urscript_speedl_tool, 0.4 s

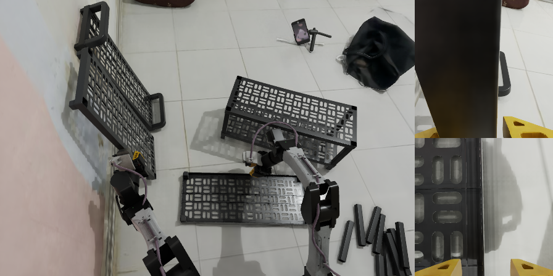R 246 1028 479, -50 87 1, 1 0 100, 29. L -230 850 443, -11 17 98, 96 -22 15, 17. Camera 1100, 4 85 52, 100 -5 0

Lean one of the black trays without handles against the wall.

speedl(in_tool([-0.013, -0.002, 0.103, 0.00, -0.01, -0.01]), a=5) # right
rq_move(179) # right
speedl(in_tool([-0.041, -0.031, 0.039, -0.02, 0.00, -0.08]), a=5) # left
rq_move(255) # left
